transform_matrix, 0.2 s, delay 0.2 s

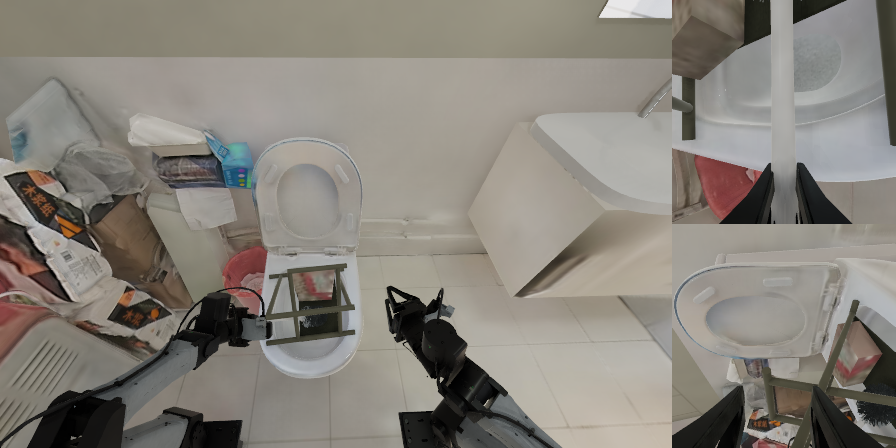R 249 -182 636, 92 33 -21, -22 0 -97, 45. L 279 189 445, 50 -45 -74, -84 -4 -54, 14. Camera -57 -24 1250, 67 -4 -74, -4 -100 1
right matrix: 0.322 -0.223 0.920 0.249 -0.944 -0.005 0.329 -0.182 -0.069 -0.975 -0.212 0.636; gripper: 0.045
left matrix: -0.211 -0.842 0.496 0.279 -0.892 -0.042 -0.450 0.189 0.399 -0.538 -0.743 0.445; gripper: 0.014

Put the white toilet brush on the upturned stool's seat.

right matrix: 0.324 -0.224 0.919 0.249 -0.944 -0.005 0.331 -0.182 -0.069 -0.975 -0.213 0.636
left matrix: -0.183 -0.820 0.542 0.291 -0.912 -0.064 -0.405 0.184 0.367 -0.569 -0.736 0.441; gripper: 0.008
